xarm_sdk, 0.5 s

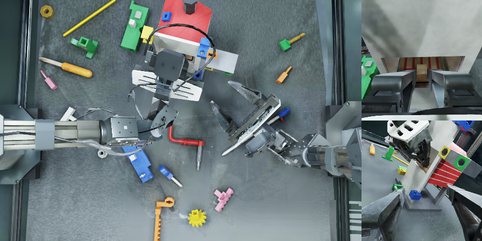R 109 -96 104, 64 77 10, 63 -59 51, 59. L 206 11 113, 87 -25 -44, -28 -96 -2, 13. Camera 2 -2 719, 8 1 -100, -1 -100 -1
right.set_servo_cartesian([109.5, -95.7, 103.7, 79.1, -58.4, 149.5])
right.set_gripper_position(832)
left.set_servo_cartesian([206.0, 10.9, 113.4, -177.5, -64.1, -18.6])
left.set_gripper_position(188)

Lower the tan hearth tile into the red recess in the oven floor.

right.set_gripper_position(846)
left.set_servo_cartesian([206.7, 10.5, 113.0, -177.4, -62.4, -18.6])
left.set_gripper_position(0)
